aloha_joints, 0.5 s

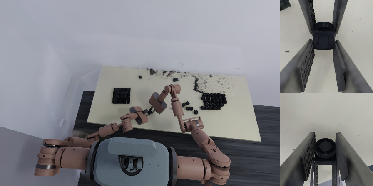R joints -52 95 74 -62 24 106 73, 425 -110 22, -20 25 -95, -79 -62 0, 26. L joints -96 -105 156 -92 10 70 -14, 397 -74 26, 37 -51 -78, -80 -59 0, 24. Camera -10 -23 1293, 43 2 -90, 8 -100 1
[-1.670, -1.839, 2.726, -1.598, 0.169, 1.221, -0.241, 0.30, -0.913, 1.658, 1.283, -1.087, 0.424, 1.849, 1.273, 0.31]

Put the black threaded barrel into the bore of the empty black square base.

[-1.670, -1.839, 2.726, -1.598, 0.169, 1.221, -0.241, 0.50, -0.913, 1.659, 1.285, -1.083, 0.425, 1.849, 1.273, 0.48]
